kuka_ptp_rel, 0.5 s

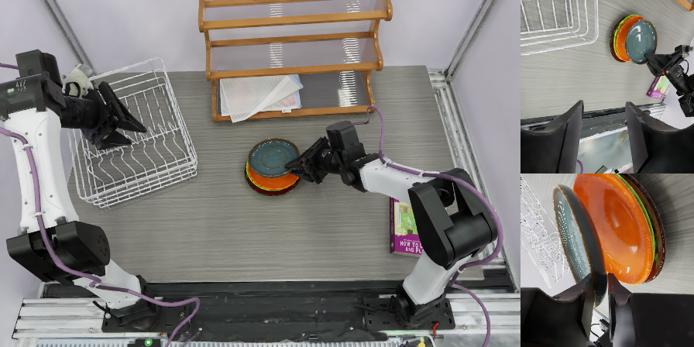R joints 24 98 52 3 -18 73, 358 -52 85, 51 57 -65, -43 -48 -76, 11. L joints 17 93 110 -84 33 -18, 320 294 307, 47 -43 -77, 30 -74 60, 42. Camera -154 5 958, 49 3 -87, 0 -100 -4

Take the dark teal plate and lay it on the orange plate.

R: PTP_REL {A1 -1.35, A2 3.28, A3 -2.05, A4 6.79, A5 -1.42, A6 -4.09}
R: GRIP(0.0)
L: PTP_REL {A1 0.04, A2 0.15, A3 -0.09, A4 -0.29, A5 -0.01, A6 0.20}
L: GRIP(41.8)
